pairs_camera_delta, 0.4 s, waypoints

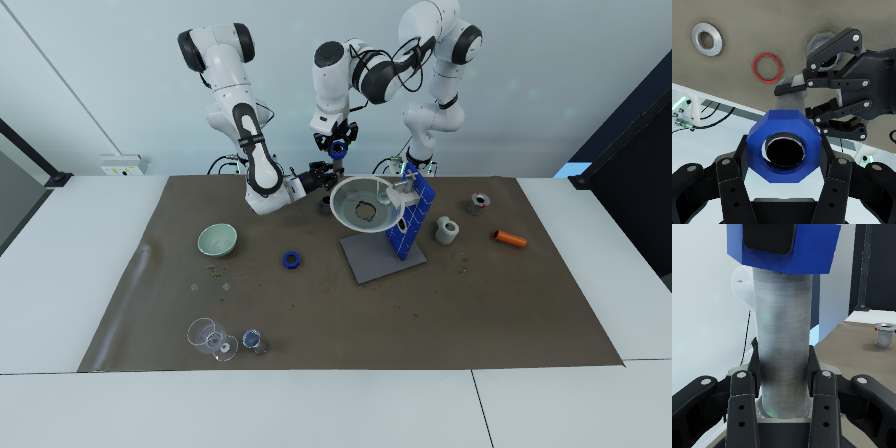R 10 -208 998, 85 -45 26, 52 72 -47, 37. L 5 -254 922, 6 38 92, -95 29 -6, 60. Camera 878, 2 -59 -81

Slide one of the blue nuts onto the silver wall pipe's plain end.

R: position x=-1 y=-1 z=+0 rotation rx=+0.1 ry=-0.2 rz=-0.1 grip=-37 | L: position x=+1 y=-5 z=+8 rotation rx=-0.2 ry=-1.2 rz=+0.9 grip=-41
